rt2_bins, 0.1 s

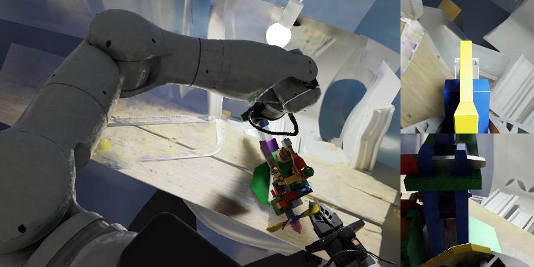R 331 -137 107, 46 80 -37, 87 -50 0, 0. L 441 94 154, 8 12 -99, 87 -49 1, 25. Camera 78 26 972, 27 19 -94, 59 -81 0

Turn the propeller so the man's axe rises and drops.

0 123 131 135 128 128 128 255 128 128 128 128 128 128 255
